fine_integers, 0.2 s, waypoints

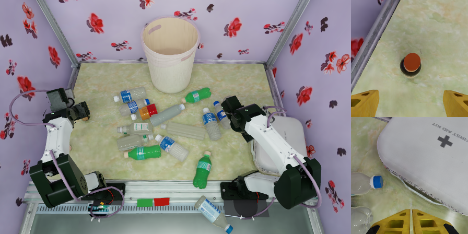R 217 -336 159, 26 -58 -77, -92 -40 0, 0. L 318 429 147, 60 22 -77, 35 -94 0, 61. Camera -165 0 946, 49 -1 -87, -1 -100 1
21708,-33550,15925,22252,-14538,7958,0,31834,42876,14705,-28014,-5143,-10124,6118

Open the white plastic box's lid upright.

21296,-33826,16236,22114,-14395,7928,0,31780,42765,14800,-27992,-5121,-10163,6018
